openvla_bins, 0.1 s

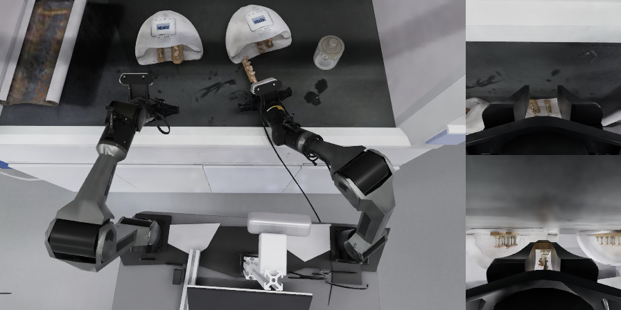R 73 -214 926, -31 -72 62, -94 32 -10, 18. L -222 -133 841, 0 -23 97, -100 1 0, 39. Camera 852, 0 -31 -95

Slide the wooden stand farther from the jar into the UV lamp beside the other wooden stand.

134 126 129 128 128 127 10 128 128 128 128 128 128 118
